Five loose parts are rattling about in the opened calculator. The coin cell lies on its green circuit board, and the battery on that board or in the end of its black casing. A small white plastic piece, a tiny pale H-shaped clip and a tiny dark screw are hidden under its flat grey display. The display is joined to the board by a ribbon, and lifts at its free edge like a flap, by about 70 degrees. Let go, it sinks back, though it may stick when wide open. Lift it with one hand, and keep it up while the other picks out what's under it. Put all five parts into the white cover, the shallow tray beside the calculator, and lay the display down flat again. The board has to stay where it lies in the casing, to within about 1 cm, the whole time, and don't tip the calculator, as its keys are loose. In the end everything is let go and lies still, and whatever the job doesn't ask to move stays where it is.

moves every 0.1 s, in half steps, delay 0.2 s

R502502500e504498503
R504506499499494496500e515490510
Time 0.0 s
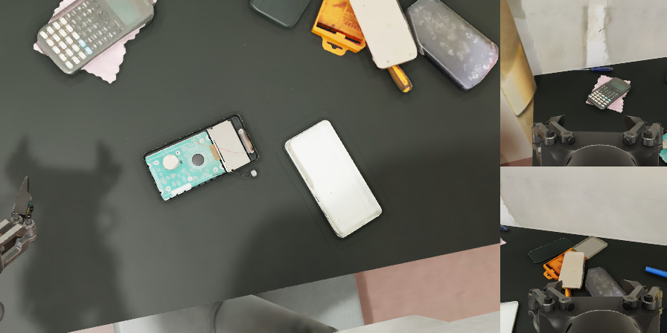C577 R621662303467559574591500541090e662593161 L456662273506561579600498494090e484618132

R508516497495488491500e531480523
R514522498494482485500e547470537
R516526500494476483500e558460550
R516530502493472481500e568452566
R516534504491468479500e573446583
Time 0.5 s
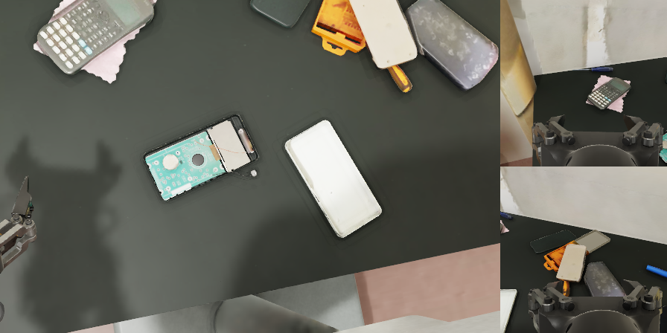C577 R623666303464564568586494551090e669588168 L456662273506561579600498494090e484618132

R507536509491460477500e575446601
R500538514489456476500e572448619
R487538520489454478500e566452634
R470538524490450482500e556458649
R454542526492448485500e544470660
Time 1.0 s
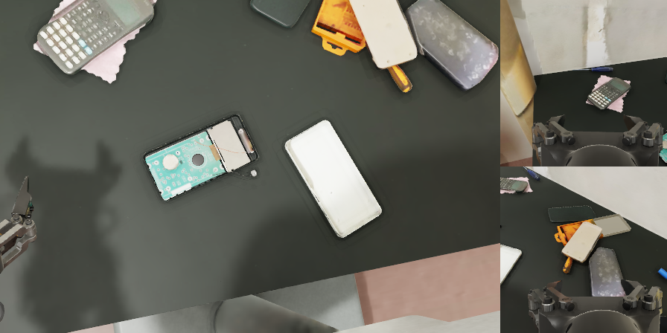C577 R625675307456577547559485579090e685576196 L456662273506561579600498494090e484618132

R436546525492448487500e529484668
R414546520489446490500e514498674
R395548516490446497500e498514673
R378550509490448501500e482530669
R365552495490448503500e468546659
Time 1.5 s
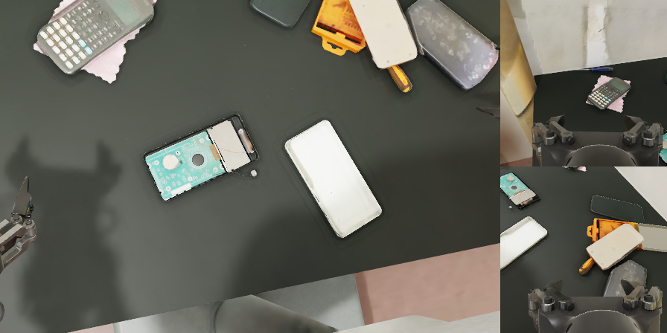C577 R609684313449583523522487597090e691574230 L456662273506561579600498494090e484618132

R351548483489450507500e455558647
R346542472490456511500e445566632
R345536464490460513500e438572614
R351532453488462514500e434574598
R359524452490468515500e432574581
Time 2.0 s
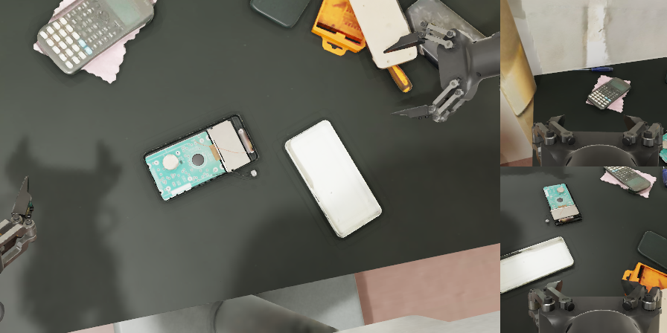C577 R576695309441580493483495598090e681585263 L456662273506561579600498494090e484618132

R374518450492474513500e437568562
R388512450492478513500e443560549
R409508457492482511500e451552535
R434504467495486509500e462538523
R459502478497492506500e478524513
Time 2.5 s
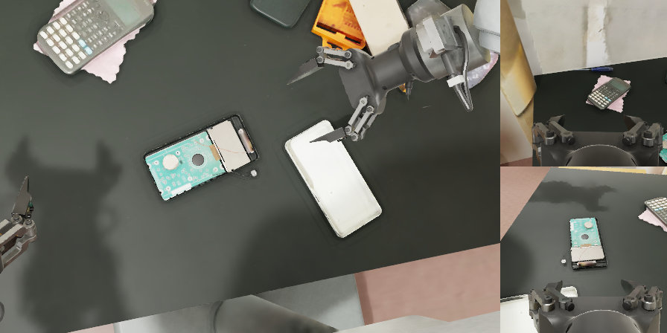C577 R547699298436572474462499593090e669600278 L456662273506561579600498494090e484618132

R483502490e489510507
R496502497
hold
hold
hold
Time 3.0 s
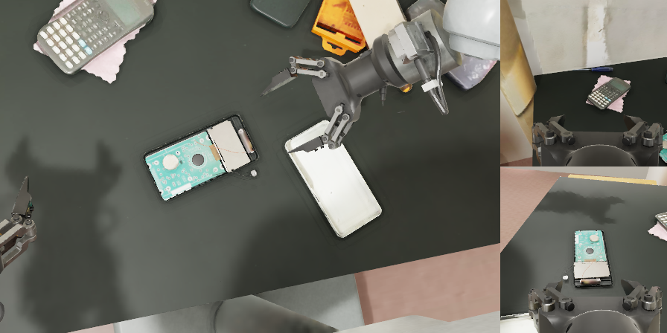C577 R542699296435570472459499591090e664604281 L456662273506561579600498494090e484618132

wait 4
R489504494500500500460
R477508491500500500460
R468528485500500500469
R466546483500500500488
R476550485
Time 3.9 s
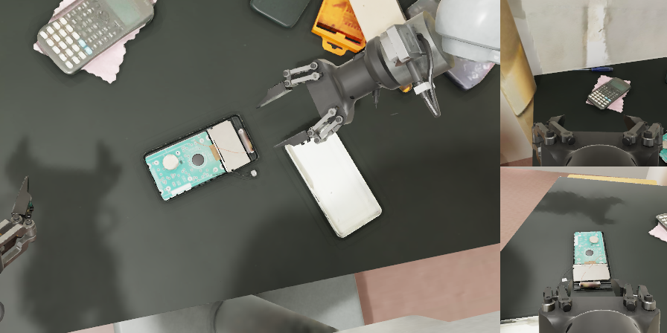C577 R539701295435570472459499591052e662606282 L456662273506561579600498494090e484618132

R484546488
R493536495
R497526495
R498516498
R498512500
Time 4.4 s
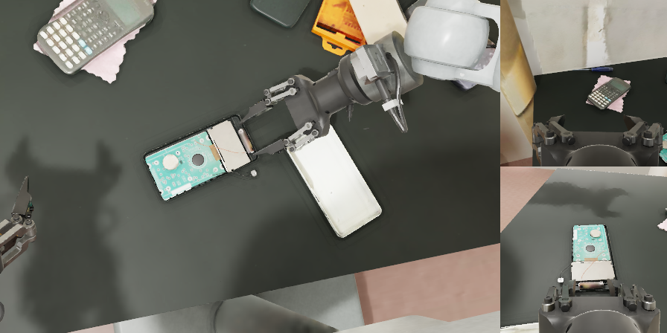C577 R535711293435570471459499591050e658611283 L456662273506561579600498494090e484618132

R498508500
hold
hold
hold
hold
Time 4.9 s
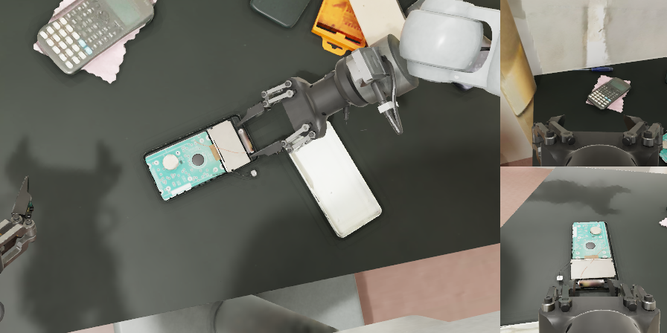C577 R535712293435570471459499591050e657612284 L456662273506561579600498494090e484618132

R500500500500500500483 L500500500500500500488
R500500500500500500483 L500500500500500500489
R500500500500500500488 L500500500500500500492
R500500500500500500495
R500500500500500500495
R500500500500500500495
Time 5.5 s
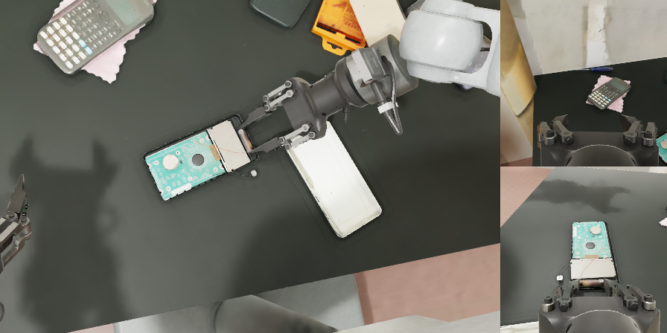C577 R535712293435570471459499591039e657612284 L456662273506561579600498494079e483618132

R500500500500500500505
R500496500 L510508501500506500500
R500494500 L520514505498510502500
R500490500 L538530505495520503500
R502486502 L551540507495528503500e429472504
R502480502 L566554507494534503500e411470514
R501478504 L572562506491536505500
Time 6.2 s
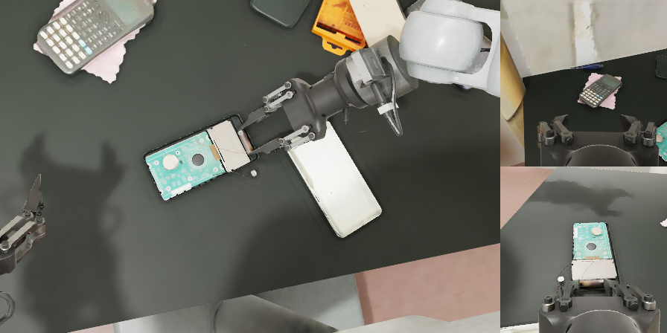C577 R535711292435570471459500591039e657611283 L465668275517562576597500478079e474616135

R499476504 L574562506491538505500
R499474504 L576560509494540503500
R517476492 L573560510493540505500
R537480481 L574560508493538505500e413506571
R570490463 L573558510493538505500e418510579
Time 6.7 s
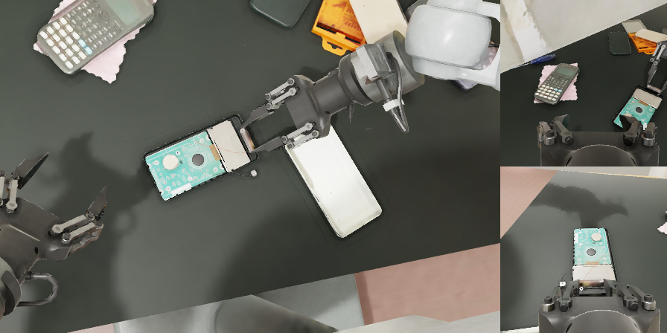C577 R536706291435570471459499591039e662608281 L484683277538568562584502446079e453615146

R592496448 L569560510491538505500
R603504442 L565552513494534503500
R603508444 L559548512495532505500
R594512447 L555542512495530503500
R588512452 L548538515495526503500
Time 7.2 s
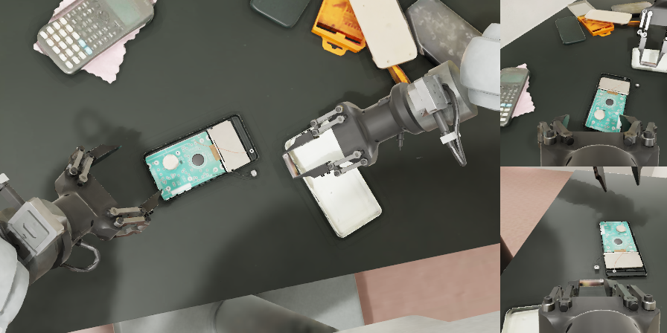C577 R555705280434570471458498591039e673601272 L500695280551573546565502424079e440620163

R572514460 L538532515495522503500
R561516466 L537526513496518501500
R546518472 L529520512498514502500
R538518477 L523518511498512502500
R524516487 L515512508498508502500
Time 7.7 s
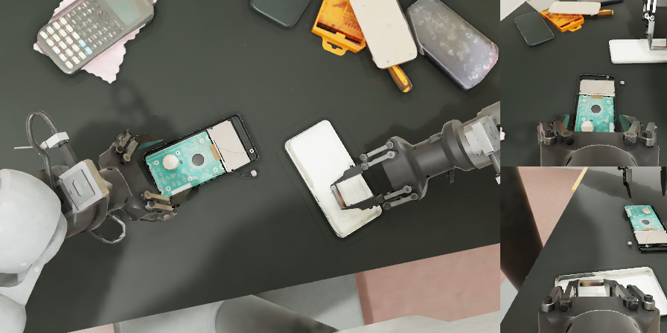C577 R571709270435570471459499591038e681594262 L511703283557575532548500412079e438628178

R515516494 L511508508500506502500
R506508499 L506504503
R502504500
hold
hold
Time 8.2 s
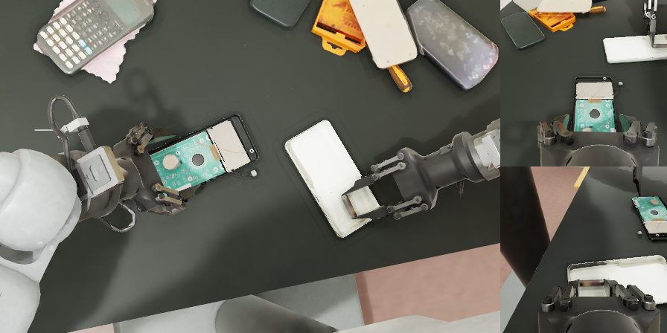C577 R574712269435570471459499591038e682594261 L512705284558576530545501411079e439631182

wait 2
R495490505500500500514 L511500506
R488480510500500500507 L523502511498500502500
R465474533 L542504518495500505500
R448474551 L555506526497500508500
R428480569 L561508527497500506500
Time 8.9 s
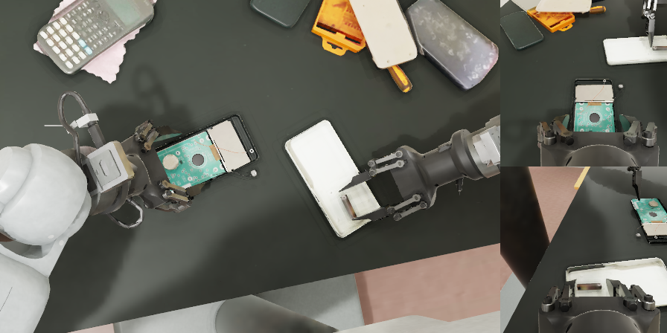C577 R570709272435571471460501591046e679596264 L518706287555579528545500411079e442635186

R419488575 L557512524497500504500
R417492571 L542518520497500504500
R420496564 L530522514497500504500
R430498553 L517522508
R435500547 L509518505497500504500e523518505
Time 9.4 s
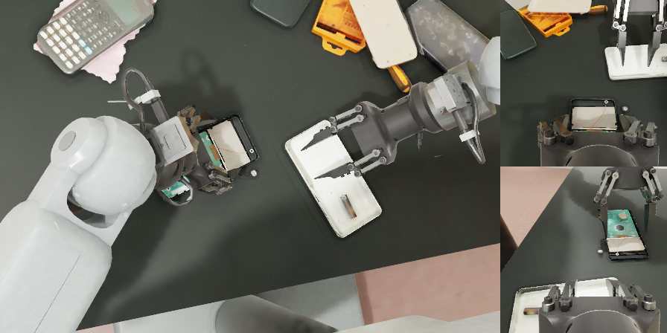C577 R555708287435571471460500591046e671602273 L529709292552581526545500411079e448642194

R442502536 L502516502e520514499
R449502531 L502514502
R459502520 L496512499
R463502517 L498504500
R473502508
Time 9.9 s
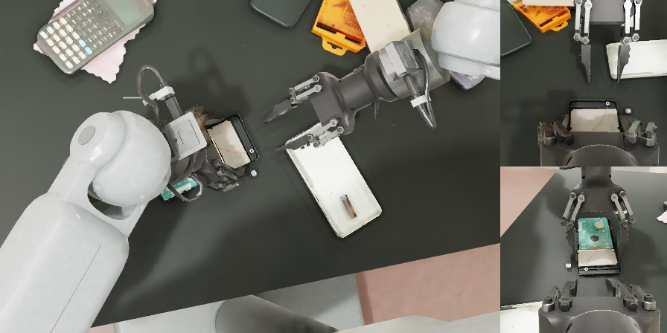C577 R542709295435570471459500591046e662608281 L530713292551582525545500411079e452645195

R481500503 Le516508490
R492498503 Le516508490
R497498504
hold
hold
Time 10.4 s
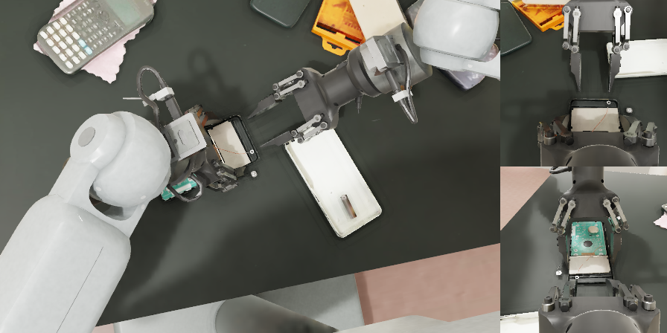C577 R538709295435570471459500591046e659609283 L530713292551582525545500411079e453646194

hold
hold
hold
hold
hold
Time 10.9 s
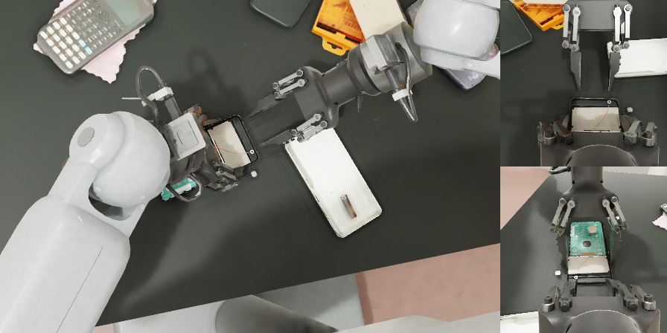C577 R538709296435570471459499591046e659609283 L529713292551582525545500411079e453646194

hold
L500496500
L500490500
L502492498
L503496496
L501502496e516508488
L498506500e520510487
L502506500
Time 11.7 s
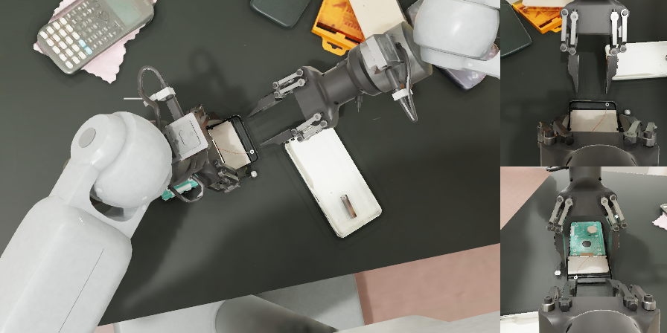C577 R538709296435570471459499591046e659609283 L530712292550583525545500411079e454647194

L498506500
hold
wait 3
L498502500500500500495
L498502500500500500495
L500500502500500500494
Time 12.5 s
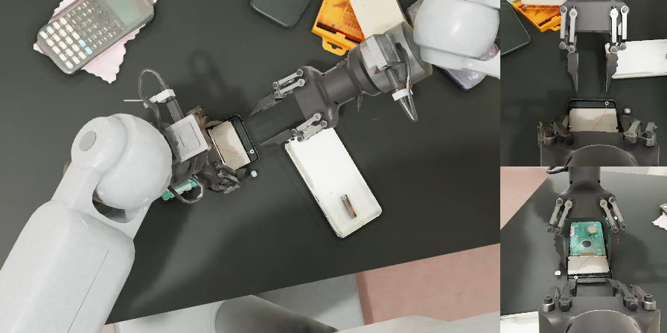C577 R538709296435570471459499591046e659609283 L530713292551582525545500411076e456648193

L500498502500500500494
L500498502500500500494
L500498502500500500495
L500498500500500500495
L500500500500500500507
